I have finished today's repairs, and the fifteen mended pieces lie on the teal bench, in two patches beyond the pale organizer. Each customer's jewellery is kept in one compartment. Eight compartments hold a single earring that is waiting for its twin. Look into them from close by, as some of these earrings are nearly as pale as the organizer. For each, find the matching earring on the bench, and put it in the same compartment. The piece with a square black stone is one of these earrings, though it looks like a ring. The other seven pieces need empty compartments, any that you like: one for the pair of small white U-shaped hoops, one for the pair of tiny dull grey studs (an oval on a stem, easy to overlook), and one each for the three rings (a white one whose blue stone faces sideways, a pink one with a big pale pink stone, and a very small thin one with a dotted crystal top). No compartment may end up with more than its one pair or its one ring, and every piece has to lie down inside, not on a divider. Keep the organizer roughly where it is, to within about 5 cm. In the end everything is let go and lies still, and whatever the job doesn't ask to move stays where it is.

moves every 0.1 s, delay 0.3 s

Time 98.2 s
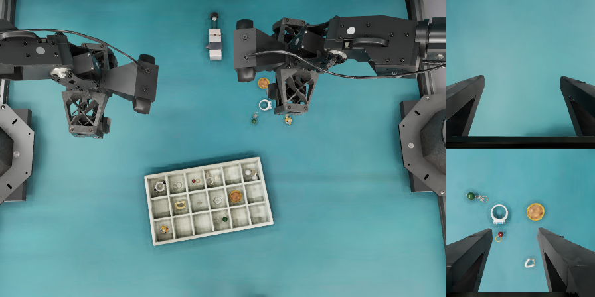C578 R520671319471595507498492600036 L442673307502600500498500400063

R503509511497500489500 L473507513499486503500
R504509512496500489500 L472506514498484503500
R504510512495500488500 L470506514498483504500
R505508511496500490500 L474506512498485504500
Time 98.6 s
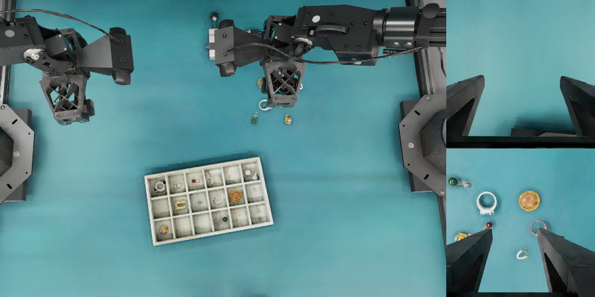C578 R521679324489599502497497600036 L433671312502600501518500402063

R503504507498500495500 L476508510498488504500
R500500503 L477510508498489504500
R499499501 L478510508498489504500
R499499501 L481510507497490504500
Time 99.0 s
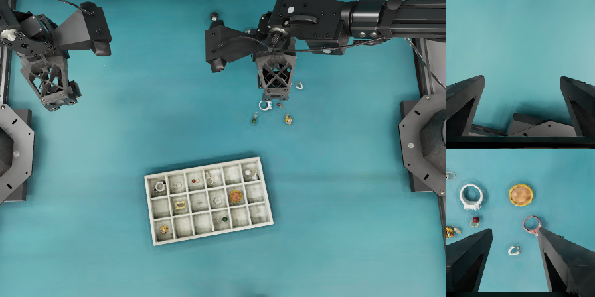C578 R523685327505600497497503600036 L425670317502600501536500407063

R499498501 L484510504497493504500
R500496501 L488510502497495503500
R501496500 L489510501497494503500
R501496500 L489510501497492503500
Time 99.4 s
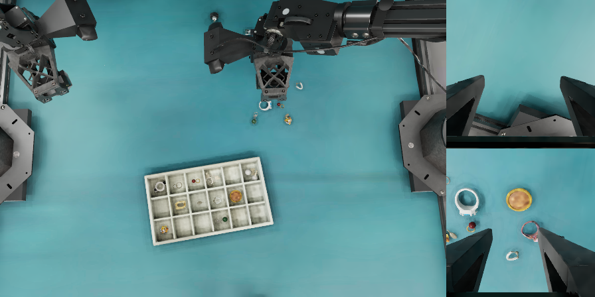C578 R522687327505600497497503600036 L420670320502600501547500412063

R502497500 L489510501497490503500
R503498500 L489509501497490503500
R504499499 L489510501497491504500
R503497500 L491510499497494504500
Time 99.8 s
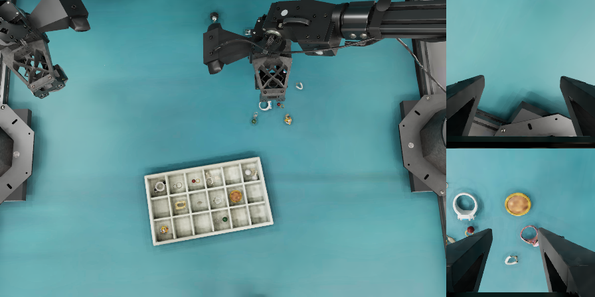C578 R522688328504600497497503600036 L418670321502600501555500416063

R503496500 L493510498497497504500
R503494500 L495510497497499503500
R502494500 L495510497497500503500
R503494500 L495510497497499503500
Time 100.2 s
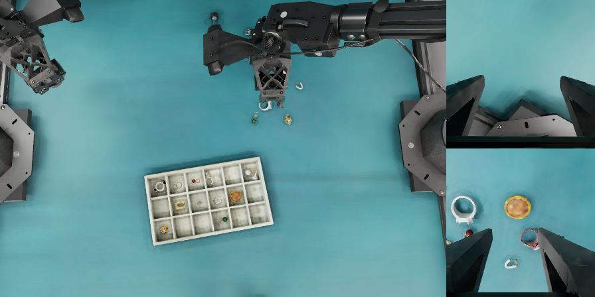C578 R522689328504600497497503600036 L416670322502600501561500421063

R503494500 L496509498497500503500
R502494500 L497508498498500503500
R501493501 L498505499
R500494500 L499503499
R500496500 L500502499
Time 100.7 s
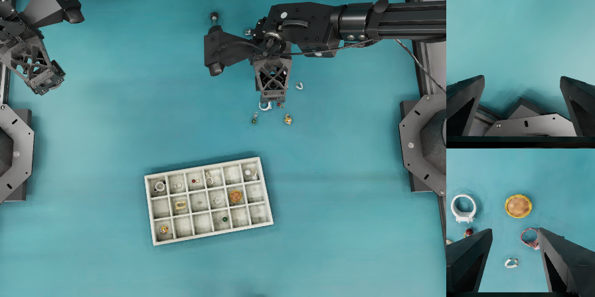C578 R522690327505600497497503600036 L415671321500600500561499421063

R500498500
hold
hold
hold
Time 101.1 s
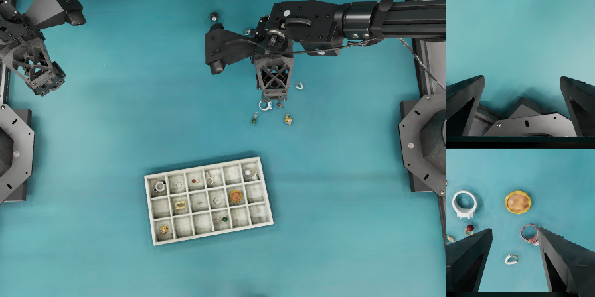C578 R523688327504600497497503600036 L415672321499600499561500421063

hold
R495501501
R492503502
R490504502501499501500
R492507501
R494511500
R496511500
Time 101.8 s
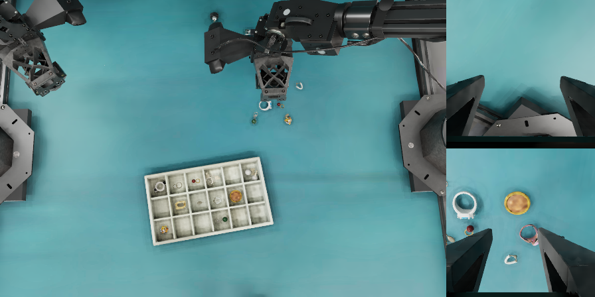C578 R522688328503600497497503600036 L415672321499600499562500421063

R497512500
R498513500
R499511499
R500509499
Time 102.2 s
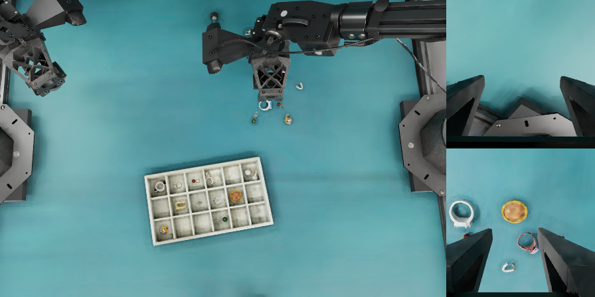C578 R521690328502600498497502600036 L415672321499600499561500421063

R501508498
R501508498
R501508498
R501508498
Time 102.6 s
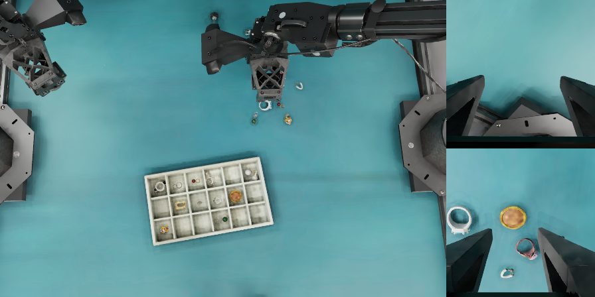C578 R520691328501600498497502600036 L415672321499600499561500421063

R501505498
R500502499
R499501499
hold
R498500499
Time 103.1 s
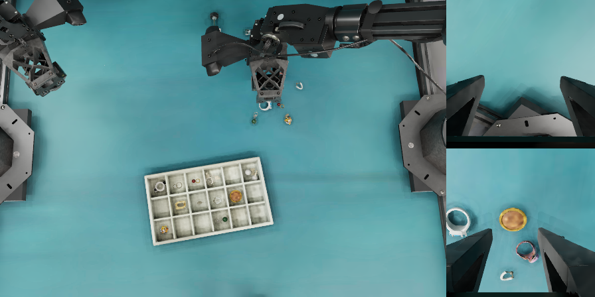C578 R520692328503600498497502600036 L415672321499600499561500421063

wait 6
R499502500
R499505499
R500507499
R501509499
R502510499
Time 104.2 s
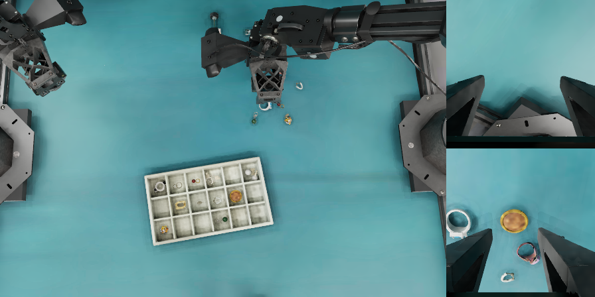C578 R520693328503600498496502600036 L415672321499600499561500421063

R503507499
R503507499
R504508499
R504508499
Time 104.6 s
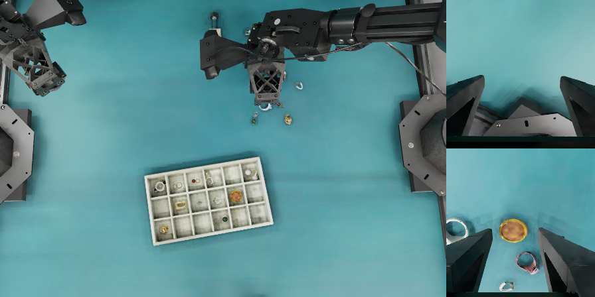C578 R519695328502600498496502600036 L415672321499600499561500421063

R503507499
R503508499
R504507499
R500500500500500500500
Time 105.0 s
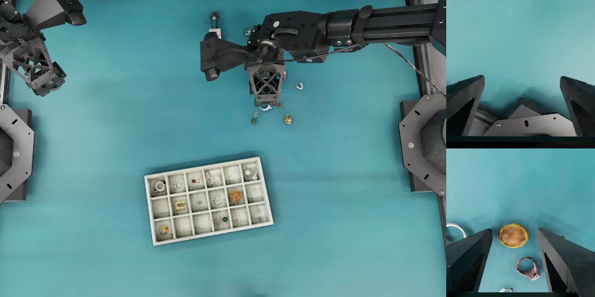C578 R519697328502600498496502600036 L415672321499600499561500421063

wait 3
R501501500500500500478
R500500500500500500478
R501500500500500500487
R501500500500500500491
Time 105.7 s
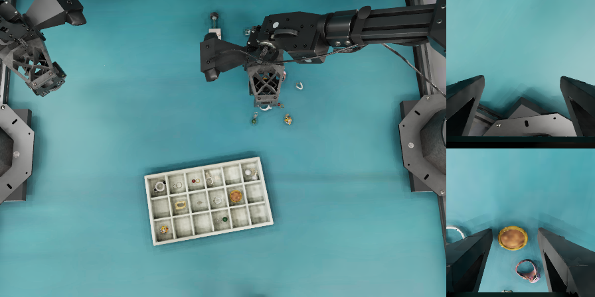C578 R519697328502600498496502600031 L415672321499600499561500421063

R501500500500500500491
R501500500500500500491
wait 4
R499492501499500499490
R496484502499500498490
R495475503
R494469503
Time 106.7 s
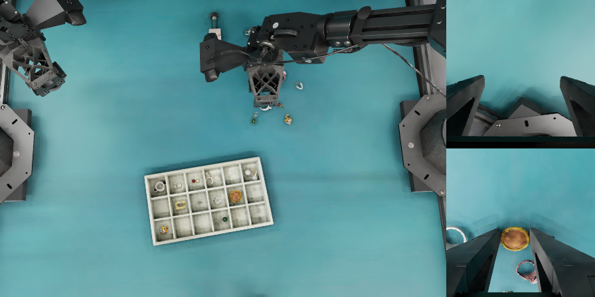C578 R519697328502600498496502600023 L415672321499600499561500421063

R494471498500499502490
R492473493501498503490
R490479478501497502490
R487480466501497503490
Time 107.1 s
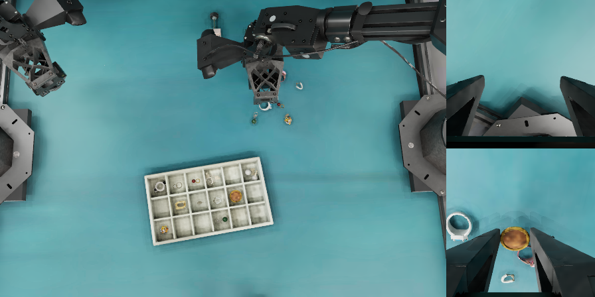C578 R520692328506600497495504600023 L415672321499600499561500421063

R487483468500497503490
R488487466500498502490
R488489465
R487490460500499503490
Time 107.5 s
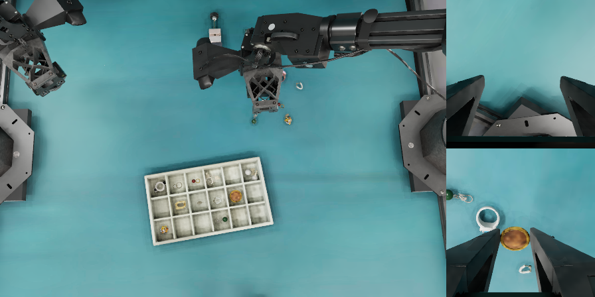C578 R518688321506600497492503600023 L415672321499600499561500421063

R489490471500498503490
R488490472500498503490
R488490469
R486491461500499503490
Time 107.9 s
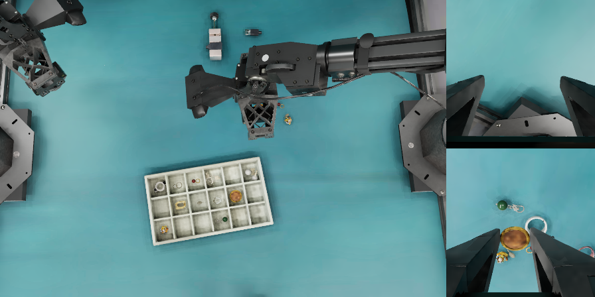C578 R515687308507600497490503599023 L415672321499600499561500421063

R489493469
R489494469500498502490
R489495468500499501490
R488497461
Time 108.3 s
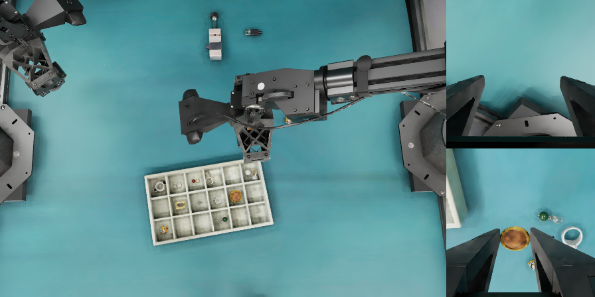C578 R513686298505600498488503599023 L415672321499600499561500421063

R490497470
R490497470500498501490
R489498469
R490498465500499501490
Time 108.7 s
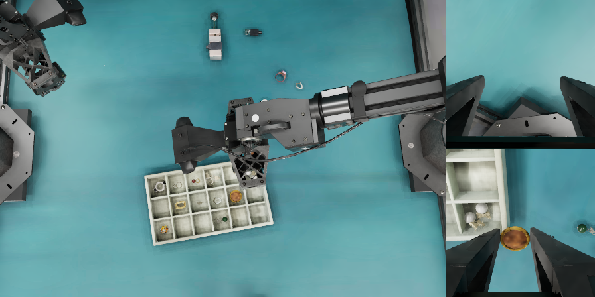C578 R510686285505600498485502599023 L415672321499600499561500421063

R491497469
R492497475500498501490
R492498480
R493498483500499501490
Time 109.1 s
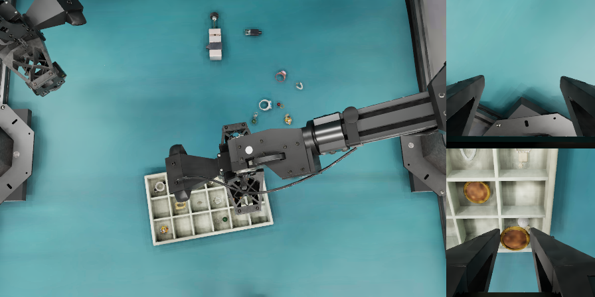C578 R508686276505600499484502599023 L415672321499600499561500421063

R493497485
R495500492
R496503496
R496504498
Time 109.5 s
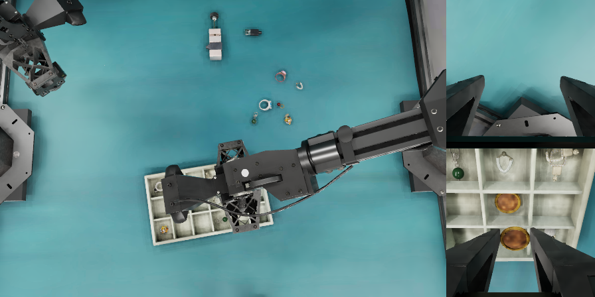C578 R506687270505600499482502598023 L415672321499600499561500421063

R497503498
R498505500
R498505501
R499505501
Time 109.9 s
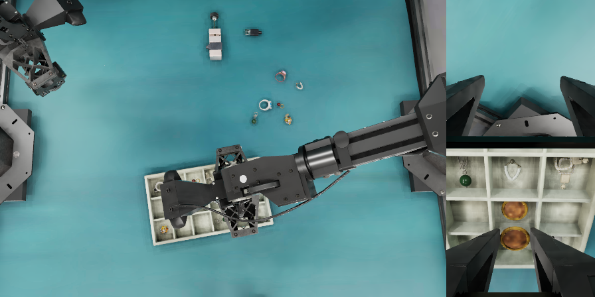C578 R506688268505600499481502598023 L415672321499600499561500421063

R499503502
hold
hold
hold
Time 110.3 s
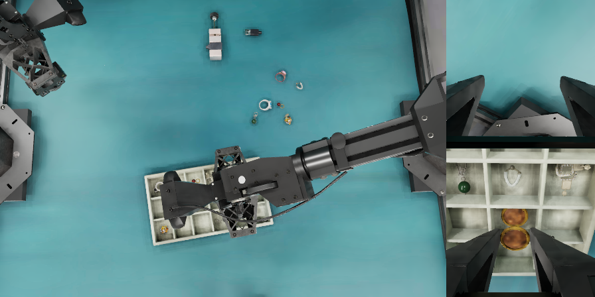C578 R505690268504600499481502598023 L415672321499600499561500421063

hold
R497500500
R495500499
R495499499
R495498499
R496499500
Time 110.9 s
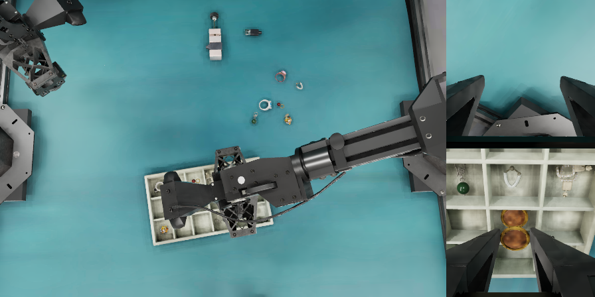C578 R505691268505600499481502598023 L415672321499600499561500421063

R496500500
R496499500
R496498500
R497498500
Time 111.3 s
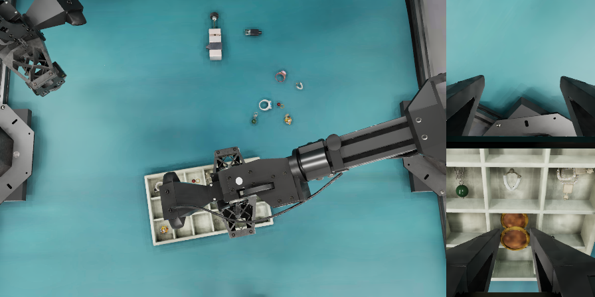C578 R505692268505600499481502598023 L415672321499600499561500421063

R497497500
R497497500
R497498500
R498499500
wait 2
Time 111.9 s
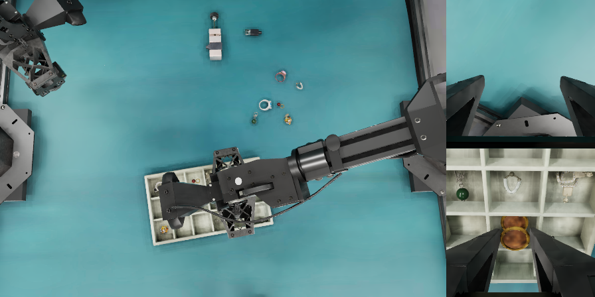C578 R504691268505600499481502598023 L415672321499600499561500421063

hold
R500500500499500500514
R500500500499500500506
hold
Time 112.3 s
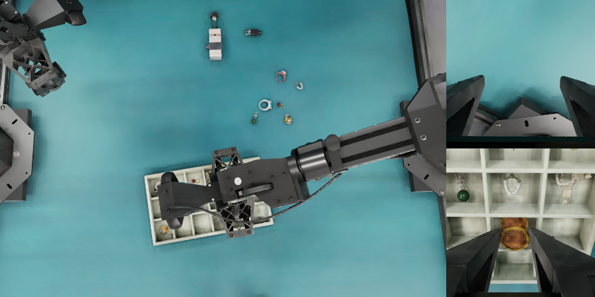C578 R504691268504600499482502598023 L415672321499600499561500421063

hold
hold
hold
hold
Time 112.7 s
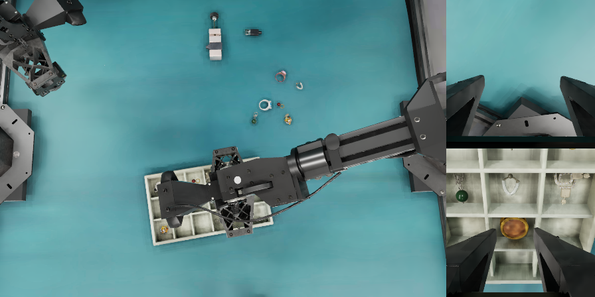C578 R504691268504600499482502598029 L415672321499600499561500421063

R498490499
R495481499
R497482504
R500486509500501501500
R505488522500502501506
R511490534500503501506
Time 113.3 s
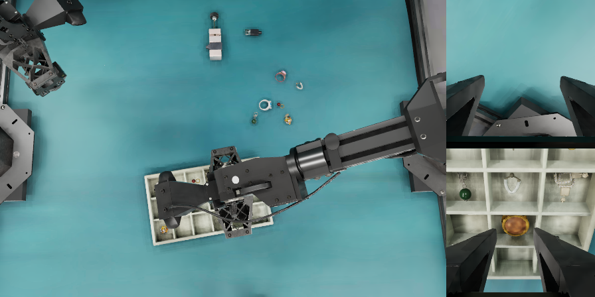C578 R503689268505600499482502598029 L415672321499600499561500421063

R512492532
R513494534
R515495534500501501500
R516496538
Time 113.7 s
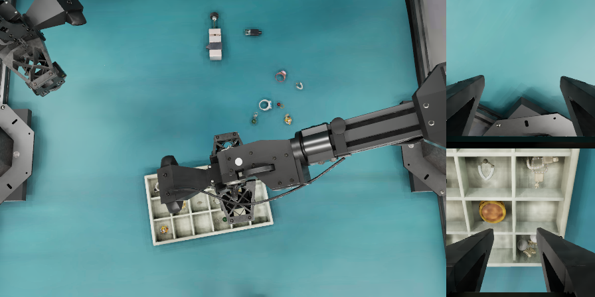C578 R505687275505600498484502599034 L415672321499600499561500421063

R512496529
R512497528500502501500
R515497531
R517497537500502501500
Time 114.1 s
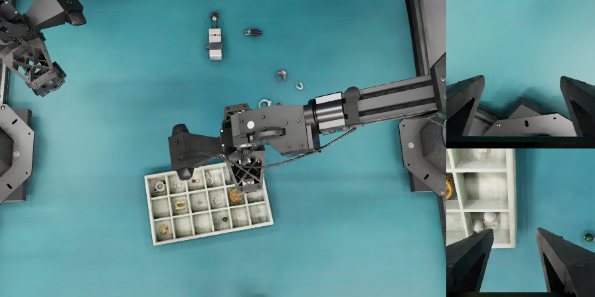C578 R509687289505600498486503599034 L415672321499600499561500421063

R512497529500503500500
R513498528
R514498529500501500500
R516499532
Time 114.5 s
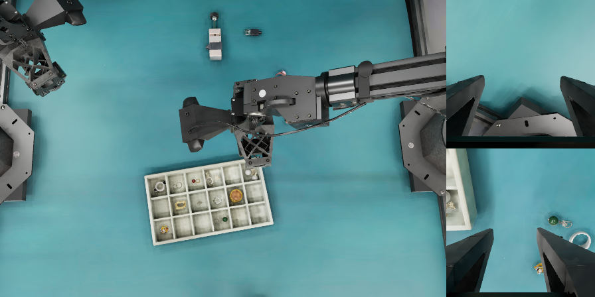C578 R513687300504600497488503599034 L415672321499600499561500421063

R513498528
R512499522501502500500
R510500517
R509501515500501500500
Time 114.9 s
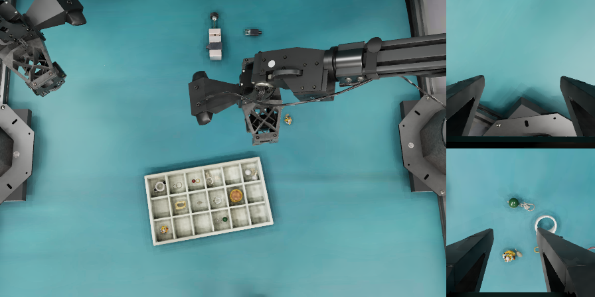C578 R517687309505600497488503599034 L415672321499600499561500421063

R507500512
R506503507
R505505502
R503507499
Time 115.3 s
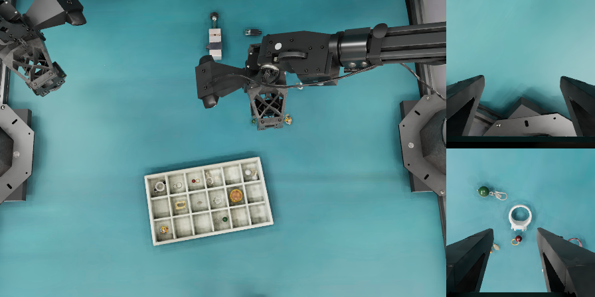C578 R519688316504600497490503599034 L415672321499600499561500421063

R504508499
R504509498
R504511497
R505512496
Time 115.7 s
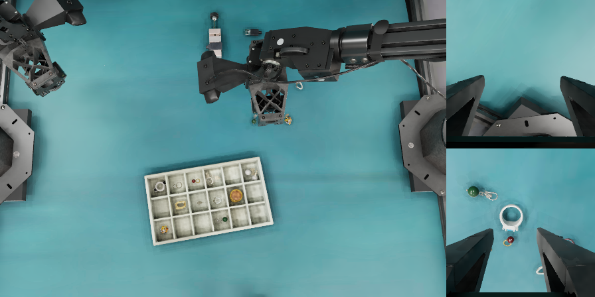C578 R519688317503600498490503599034 L415672321499600499561500421063

R505509496
R505507497
R505506497
R505506497
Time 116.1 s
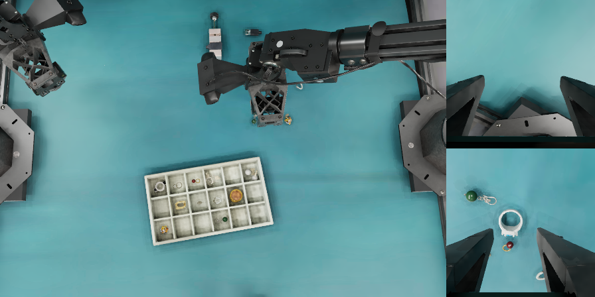C578 R519690317502600498490502599034 L415672321499600499561500421063

R505505497
R505505497
R504504497
R503502498
R501501498
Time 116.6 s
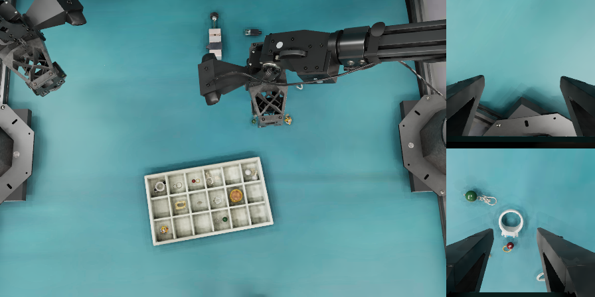C578 R519691317503600498490503599034 L415672321499600499561500421063

R500501498
hold
hold
hold
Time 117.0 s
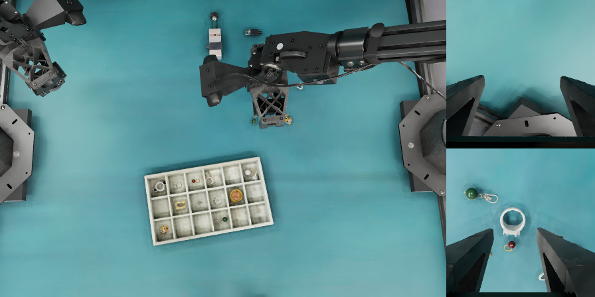C578 R520692316504600497490503599034 L415672321499600499561500421063

hold
R499504499
R498507498
R497510497
R498506498500501501500
R499506500
R500507501
R500507501
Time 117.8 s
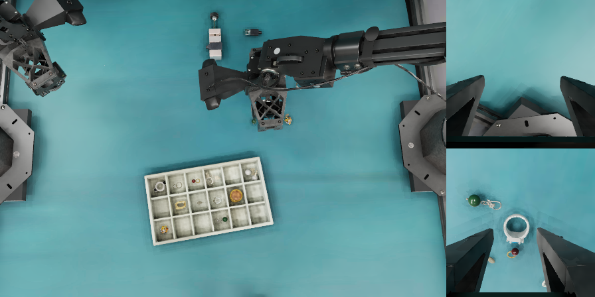C578 R520694315504600497490503599034 L415672321499600499561500421063

R499506501
R499505502
R500503502
R501502501
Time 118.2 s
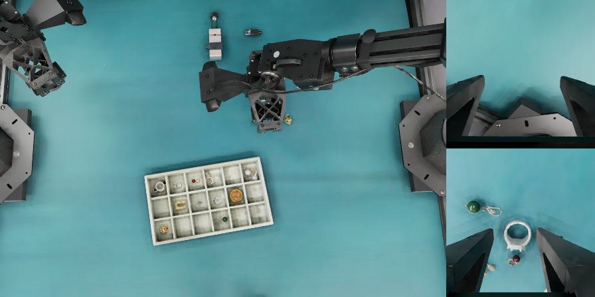C578 R520696315504600497490503599034 L415672321499600499561500421063

hold
R499500502
R499501502
hold
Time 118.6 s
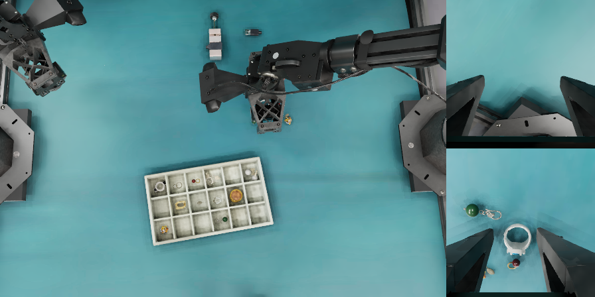C578 R520697315504600497490503599034 L415672321499600499561500421063

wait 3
R500499501501500500478
R500499501500500500478
R500499501500500500488
R500499501500500500492
R500499501500500500492
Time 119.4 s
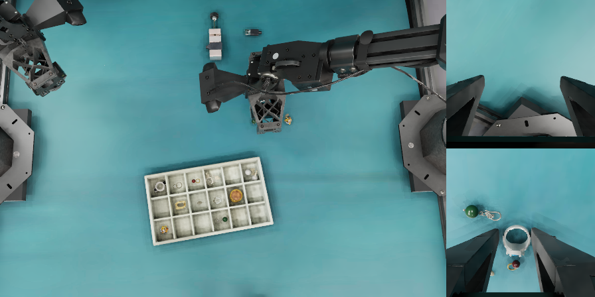C578 R520697315504600497491503600023 L415672321499600499561500421063

R500500501500500500492
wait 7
R497492500
R494484501
R494476502
R495469501
R495471496501499502490
